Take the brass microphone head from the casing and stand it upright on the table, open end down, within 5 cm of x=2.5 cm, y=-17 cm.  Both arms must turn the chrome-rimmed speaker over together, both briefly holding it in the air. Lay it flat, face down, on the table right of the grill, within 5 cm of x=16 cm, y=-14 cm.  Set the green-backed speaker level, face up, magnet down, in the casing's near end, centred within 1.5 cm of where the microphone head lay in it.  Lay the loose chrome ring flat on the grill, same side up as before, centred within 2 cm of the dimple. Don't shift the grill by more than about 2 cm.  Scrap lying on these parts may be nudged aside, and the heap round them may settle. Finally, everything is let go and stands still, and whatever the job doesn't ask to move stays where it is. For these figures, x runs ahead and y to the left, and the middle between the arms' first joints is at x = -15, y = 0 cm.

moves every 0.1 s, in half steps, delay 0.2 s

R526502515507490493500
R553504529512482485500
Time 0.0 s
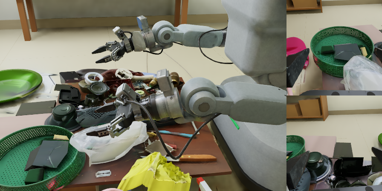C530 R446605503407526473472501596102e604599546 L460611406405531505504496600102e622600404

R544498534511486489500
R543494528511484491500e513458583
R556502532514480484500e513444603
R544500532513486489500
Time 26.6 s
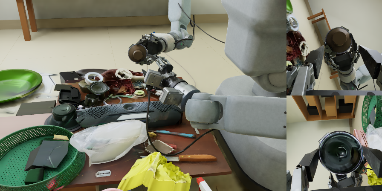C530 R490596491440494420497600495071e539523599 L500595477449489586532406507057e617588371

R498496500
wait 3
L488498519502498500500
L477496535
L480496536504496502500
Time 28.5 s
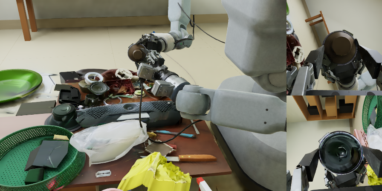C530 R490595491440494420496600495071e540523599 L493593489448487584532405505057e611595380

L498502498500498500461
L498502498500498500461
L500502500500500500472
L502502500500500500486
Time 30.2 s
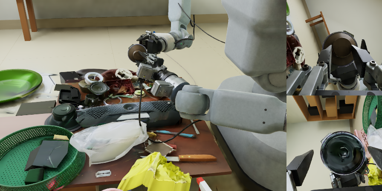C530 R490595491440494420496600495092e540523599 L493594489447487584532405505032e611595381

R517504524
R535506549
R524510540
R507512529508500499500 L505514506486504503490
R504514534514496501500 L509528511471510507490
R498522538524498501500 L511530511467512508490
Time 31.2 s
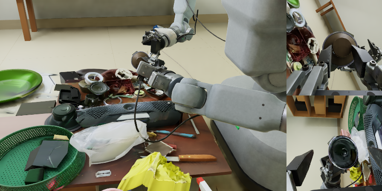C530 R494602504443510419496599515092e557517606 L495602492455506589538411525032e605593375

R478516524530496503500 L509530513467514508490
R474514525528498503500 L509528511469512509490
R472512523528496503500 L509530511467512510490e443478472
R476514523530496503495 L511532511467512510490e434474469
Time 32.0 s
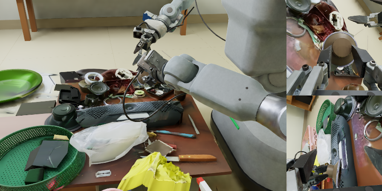C530 R486612515448545427491581557081e584521610 L500618497468546583555438556032e585587366

R482518522530496503500 L509530511467514510490
R484522520530494501495 L510530515469514507490
R480518518530492503495 L507528513469512509490e406464504
R480520520530494503494 L505530510467514510490e390446502
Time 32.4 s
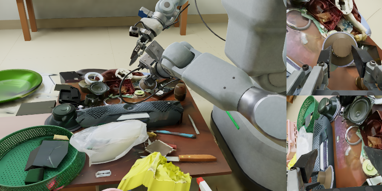C530 R483618521450561438488566574079e583521610 L502625499472563573563455563032e572584367

R480520520530494503500 L505532508467514510490
R482520520532494501500 L501540506467514510490
R482520520532494501500 L502548504465514510490e397446537
R491510507516496502500 L496548498467512510490e406446542
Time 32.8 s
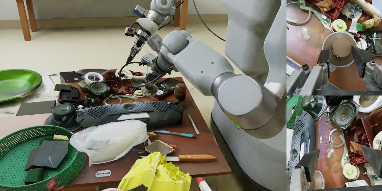C530 R479623527451573452484547587073e577519610 L505632501474577559571474565032e553577370

L494542499473510509490
L491534495479506506490
L496528496486504503490e457468527
L492522497490504503490e462466520
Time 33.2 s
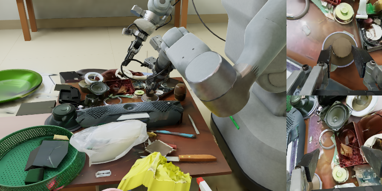C530 R476625529451577459482537591073e572517609 L505641501474586543577492563032e537569378

L489520493490502503490
L492516497492500503490
L496514498e471468513
L496516498e467458510
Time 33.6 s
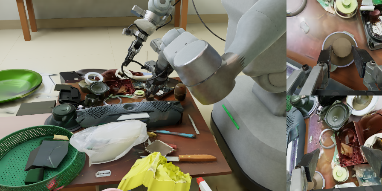C530 R477625529452577459482537591073e572517609 L505645501473589538579497561032e530564382

L489514495
L493512495
L497512492e484478504
L497512492e484478504
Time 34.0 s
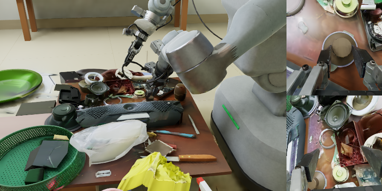C530 R477625529452577459482537591073e572517609 L505647502473589538579498561032e526559384

L497510490
L497510490
L497510490
L499510490
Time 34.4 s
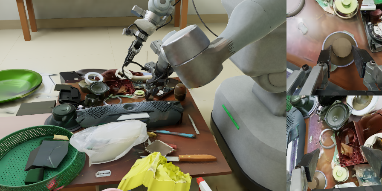C530 R477625529452577459482537591073e572517609 L505647502473588538579498561032e524557385

L499510490
L497510490
L497510490
L499510490
L499510492
L497510492
L497510490
L499510490498500500522
L499510492498500500522
L498504496500500500517
L496496502502500500505
L496496500
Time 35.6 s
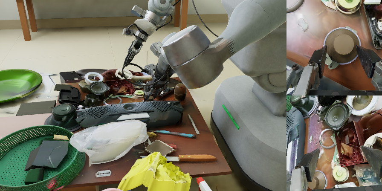C530 R477625529452577459482537591073e572517609 L505649501473589537579499561050e525557384

L496496500
L498498502
L502468496
L505440489
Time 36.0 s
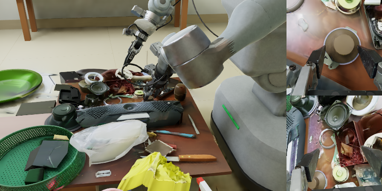C530 R477625529452577459482537591073e572517609 L505649501473589537579498561053e524556384

L504450496e477450494
L504462498508496495500e479446490
L503462492511492489500
L497466490516486482500
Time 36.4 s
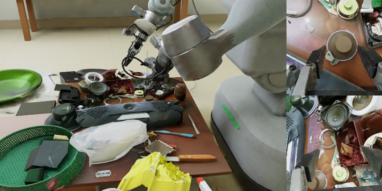C530 R477625529452577459482537591073e572517609 L505640499474589538578496562053e523551381

L496474496522484480500e512474461
R514508495511494493494 L495480494524482477496e514474460
R529518487523490486494 L493482491522482478495
R532516477525486485492 L491482491522480478494
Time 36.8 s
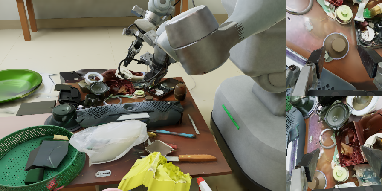C530 R478626529453579460482536592072e570516609 L505634499482586548570477568052e525545374

R534516476525486485495 L491480493522480478500
R532518479525488485494 L493482493524482475500
R534518478525486485500 L491482493524482475500
R536520480526486483493 L489484491522480478495e527502471
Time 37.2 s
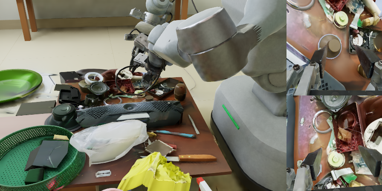C530 R485630526465590472478521595064e558512606 L504629497488579560555455570047e530544366

R534520480526488483495 L491482493522480478495
R532518479527486485493 L495484490522482476495
R532518483525488485495 L493486491522482478500
R519510488515492490500 L493492495513488487500
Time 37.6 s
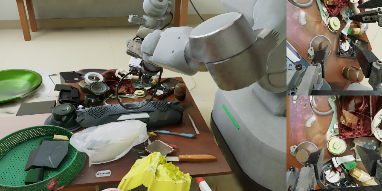C530 R492634523478597488472506596057e540506598 L502624496493570571536435567043e536545360

R504504496504496498500 L495492494514488484500
R496500502 L496482496522484480500
Re495492494 L491488489520482478495
Re493490493 L495488492516486482495
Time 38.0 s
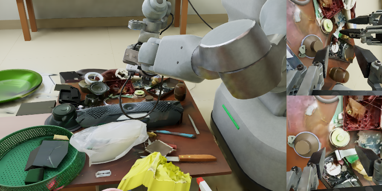C530 R496636521484599495468499595053e530504591 L501620496494560579520423560041e541547356

L495490494514488484500
L495490494514488484500
L495490494514488484500
L495490494514488484500
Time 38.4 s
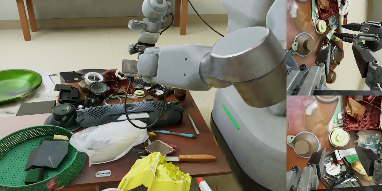C530 R496636521484599495468499595053e530503591 L499617494492551586503414551037e546549353

L498496496509492491500
hold
hold
hold
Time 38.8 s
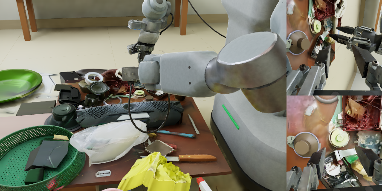C530 R496636521484599495468499595053e530503591 L498615493491545589493411545037e548550352

hold
R496526500502496500500
R492552501502494500500
R492562503502494500500
R492560505500494500500
R494544503
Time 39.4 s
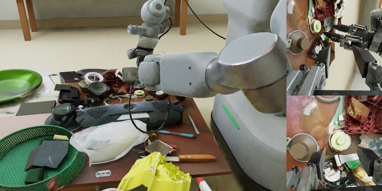C530 R494642521484599495465499594053e526505588 L498615493490545589493411544037e548550352

R498532504
R498526500
R496524498
R496514498
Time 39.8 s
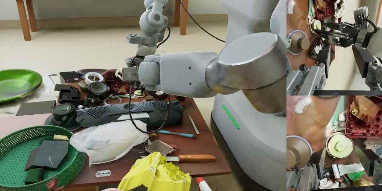C530 R493651521484599495463499593053e522509585 L498615493490545589493411544037e549550352

R498504500
R500500498500500500478
R500500498500500500478
R500500498500500500485
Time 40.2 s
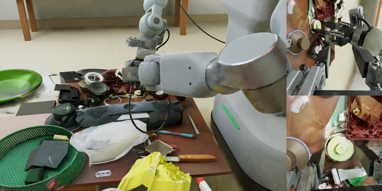C530 R493653521484599495463499593049e520510584 L498615493490545589493411544037e549550352

R502502500500500500488
R502502500500500500488
R502500500500500500488
R501500494
R503498486
R502496480
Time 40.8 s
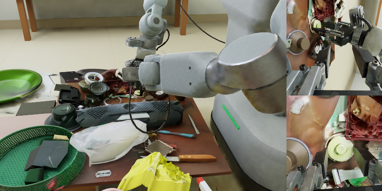C530 R493653521484599495463499593043e520511583 L498615493490545589493411544037e549550352

R502496480
R501478488
R502462496
R500442496
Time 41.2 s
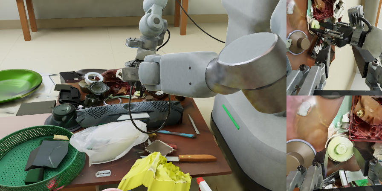C530 R493652518484599495463499593043e519510582 L498615493490545589493411544037e549550352

R499428494500496500490
R499446490494482505490
R499470490489470507490
R510484497488468505490
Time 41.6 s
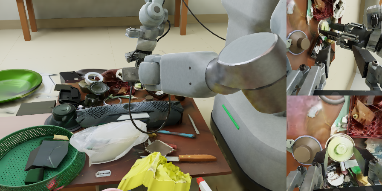C530 R493641517484598494460499591043e524505586 L498615493490545589493411544037e549550352

R506482495488468505490
R505482493490468505490e526476515
R504482496490468505490e519472508
R504482496489466507490
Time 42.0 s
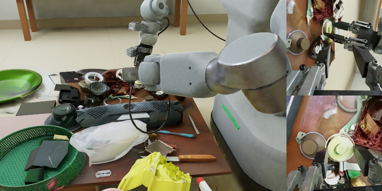C530 R493637515482597481438504579043e531503592 L498615493490545589493411544037e549550352

R500482498489468507490
R500482496490470505490e517480504
R497482494491470507490e510478501
R498482496491468507490
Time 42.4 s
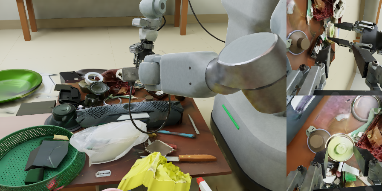C530 R495634513485594469420507560043e536499594 L498615493490545589493411544037e549550352

R500482498489468507490
R496482498489468507490
R498484498491468507490
R496484496491468507490
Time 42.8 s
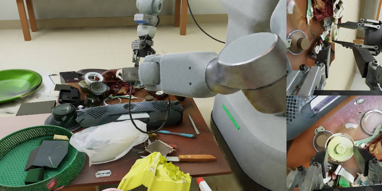C530 R495630510489590458407507537043e538496594 L498615493490545589493411544037e549550352

R497482494489468507490
R498482496489468507490
R498484498491468507490
R496484496491468507490
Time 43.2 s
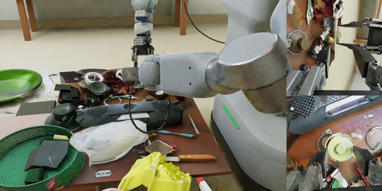C530 R496627508497585448401504512043e537494594 L498615493490545589493411544037e549550352

R497484494491468507490
R494490499494482505490
R494498501
hold
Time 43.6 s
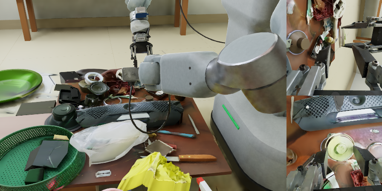C530 R496623507506582443401500489043e535494592 L498615493490545589493411544037e549550352

hold
R496498498
R496498498
hold
hold
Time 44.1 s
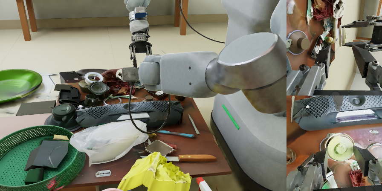C530 R496623507506582442401499488043e535494592 L498615493490545589493411544037e548551352

hold
L498506522
L496512539
L501512544500502498500
L498508522
L498508518
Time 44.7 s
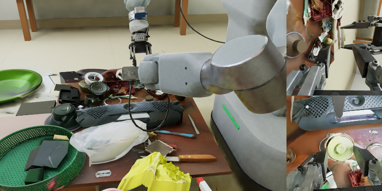C530 R496623507506582442401499488043e535494592 L498617498490545589493411544037e546552355

L498510520
L503508524
L500508518
L501506512
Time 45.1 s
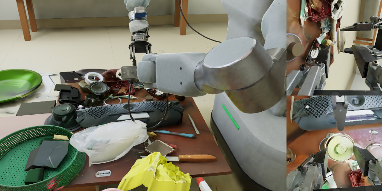C530 R495623507506582442401499488043e535494592 L497618502491545589492411544037e543554358

L501506510
L501508512
L502508516
L501510514
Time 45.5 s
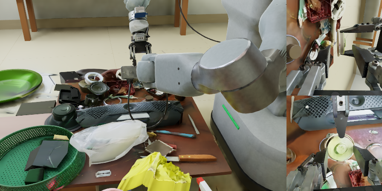C530 R495623507506582442401499488043e535494592 L497619504490545589492411544037e542555360

L503506508e503512506
L504504504e504510504
L502500504500500498463
L502500502500500498463
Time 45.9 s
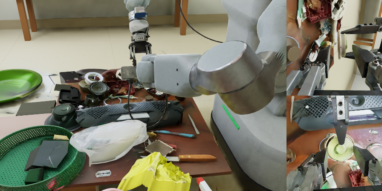C530 R495623507506582442401499488043e535494592 L497620506491545589492411544037e542557361

L502500502500500500476
L502504500498500500486
L502502500498500500486
L502502500500500500486
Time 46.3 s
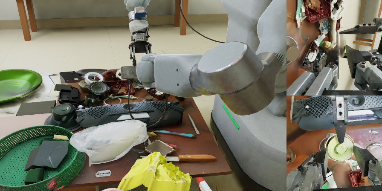C530 R495623507506582442401499488043e535494592 L497620507490545589492411544014e542558361

hold
hold
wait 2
R500500500500500500528
R500500500500500500528
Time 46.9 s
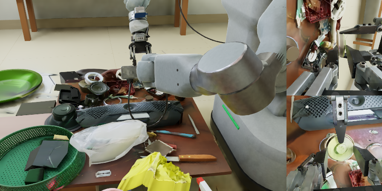C530 R496623507506582442401499488043e535494592 L497620507490545589492411544014e542558361

R500500500500500500521
R500500500500500500505 L496496500
L496496500
L496496500
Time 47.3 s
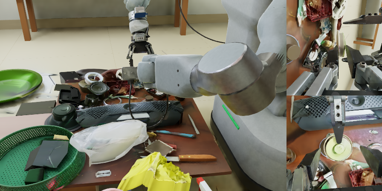C530 R495623507506582442401499488070e535494592 L497621507491545589491411545014e542558361

L498496500
R501490508
R499482512
R499484514
R501488514
R503490512
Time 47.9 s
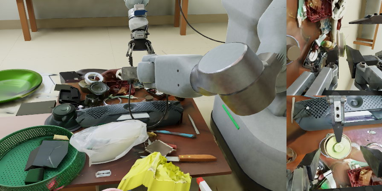C530 R495621508506581442401499488070e537493593 L497621506490545589491411544014e542558361

R503490512
R503492512
R501492512
R503496508
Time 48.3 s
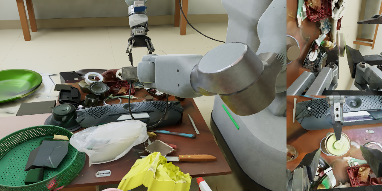C530 R495618510506581442401499488070e540492594 L497620506490545589491411544014e542558361

R502500504 L500500500495516529490
R504502504 L500500500492530557490
R504502504 L502502502490540575490
R504504504 L504504504489546588490
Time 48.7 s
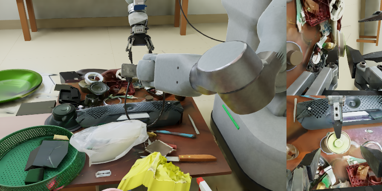C530 R494617511506581442401499488070e541492595 L497620506490545589509412546014e541557361

R502502502 L504502504489548590490e492492503
L504504500488548592490e494494503
L500502500490546592490
L504504502488548592490
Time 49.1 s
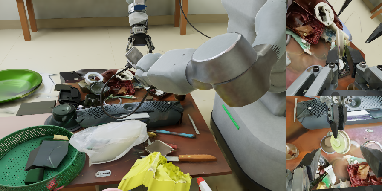C530 R495617511506582442401499488070e541492595 L497621506490546588575446537014e538553362

L506502503488548592490
L506502503488550592490e486484505
L504504502488548592490e490490505
L500500502490548592490
